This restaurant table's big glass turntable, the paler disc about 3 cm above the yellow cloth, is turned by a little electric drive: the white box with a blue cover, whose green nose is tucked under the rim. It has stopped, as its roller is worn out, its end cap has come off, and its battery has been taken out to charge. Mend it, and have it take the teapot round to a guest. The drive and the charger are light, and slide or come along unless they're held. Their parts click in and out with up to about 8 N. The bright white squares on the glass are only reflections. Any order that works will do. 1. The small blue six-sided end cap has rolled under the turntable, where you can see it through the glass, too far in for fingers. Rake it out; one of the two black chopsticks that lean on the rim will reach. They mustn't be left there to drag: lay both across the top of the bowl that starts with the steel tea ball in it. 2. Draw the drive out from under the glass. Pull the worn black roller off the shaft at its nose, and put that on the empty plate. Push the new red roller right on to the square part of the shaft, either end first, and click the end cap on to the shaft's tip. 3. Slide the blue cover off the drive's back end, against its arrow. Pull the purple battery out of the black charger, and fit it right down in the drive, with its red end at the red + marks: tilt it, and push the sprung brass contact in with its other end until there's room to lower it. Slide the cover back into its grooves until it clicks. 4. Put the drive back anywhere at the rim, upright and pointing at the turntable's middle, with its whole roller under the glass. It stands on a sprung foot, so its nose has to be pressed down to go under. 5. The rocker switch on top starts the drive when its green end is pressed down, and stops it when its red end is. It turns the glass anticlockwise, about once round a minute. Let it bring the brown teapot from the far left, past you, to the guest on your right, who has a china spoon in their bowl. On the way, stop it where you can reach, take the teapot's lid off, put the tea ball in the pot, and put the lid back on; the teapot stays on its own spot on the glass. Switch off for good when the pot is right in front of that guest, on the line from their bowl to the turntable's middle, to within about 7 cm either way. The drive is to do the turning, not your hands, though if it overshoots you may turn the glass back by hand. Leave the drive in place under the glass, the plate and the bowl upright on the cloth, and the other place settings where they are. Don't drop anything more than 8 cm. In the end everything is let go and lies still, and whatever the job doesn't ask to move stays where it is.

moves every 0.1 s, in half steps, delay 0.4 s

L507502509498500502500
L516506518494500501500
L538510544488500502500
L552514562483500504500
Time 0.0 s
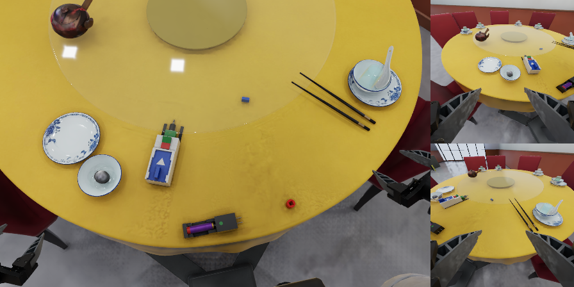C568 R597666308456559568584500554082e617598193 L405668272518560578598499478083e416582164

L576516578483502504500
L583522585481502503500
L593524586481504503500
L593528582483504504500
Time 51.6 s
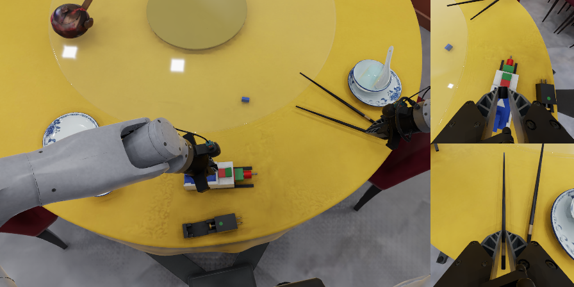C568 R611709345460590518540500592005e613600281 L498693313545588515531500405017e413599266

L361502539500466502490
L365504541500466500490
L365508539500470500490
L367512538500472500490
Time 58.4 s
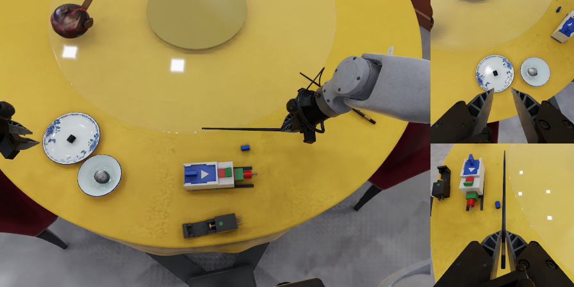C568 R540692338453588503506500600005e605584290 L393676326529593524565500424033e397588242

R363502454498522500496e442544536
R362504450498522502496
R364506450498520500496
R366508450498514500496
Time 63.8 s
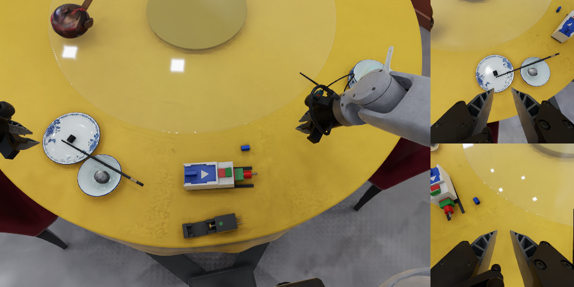C568 R565694345460589522548500588023e617589277 L393676326529593524565500424033e397588242

R626532534499510496500e480536525
R613534528499510494500
R597532526499508496500
R566524518497504495500
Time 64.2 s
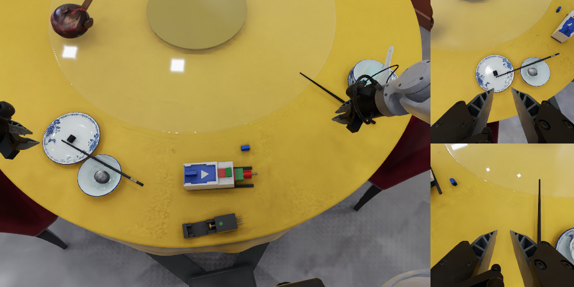C568 R588697353461589523552500585023e617592277 L393676326529593524565500424033e397588242

R545518512499504496500
R515508506
R506504501
hold
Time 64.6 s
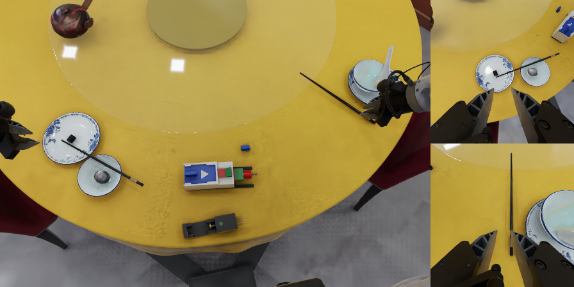C568 R611703359465591524558500582023e612599283 L393676326529593524565500424033e397588242

hold
hold
hold
R495508503
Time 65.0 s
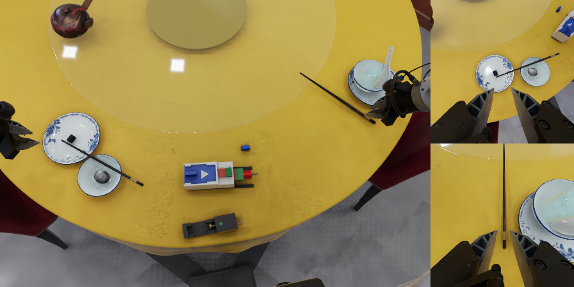C568 R613704359466591525558500581023e609603285 L393676326529593524565500424033e397588242

R493516507
R489528508
R485536508
R485534506
R489528505
R496516501
R498508500
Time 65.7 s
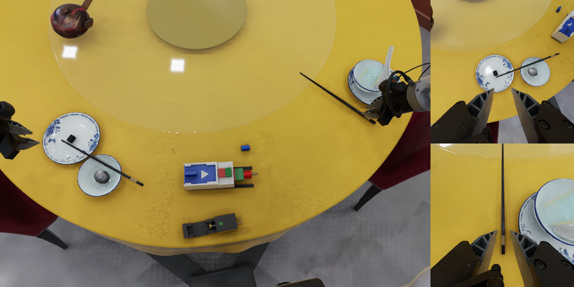C568 R611707361465590525558500581023e607606286 L393676326529593524565500424033e397588242

hold
hold
hold
hold
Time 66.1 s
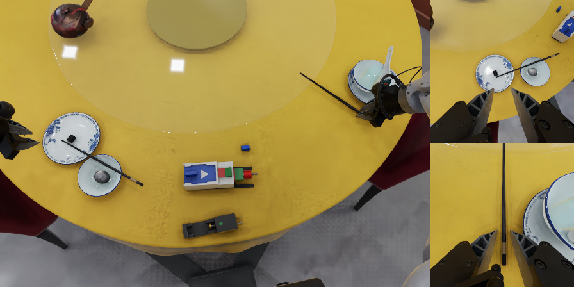C568 R610712362466591525558500581023e602612288 L393676326529593524565500424033e397588242

R500500500500498500476
R500500500500498500476
R500500500500500500489
R498500500500500500495
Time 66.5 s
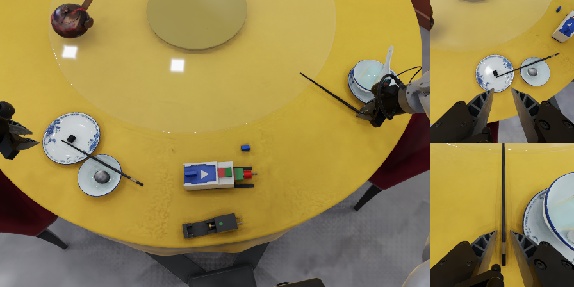C568 R610712362466591525558500581023e602612288 L393676326529593524565500424033e397588242

R500500498500500500495
R500500498
R498490498
R495480495
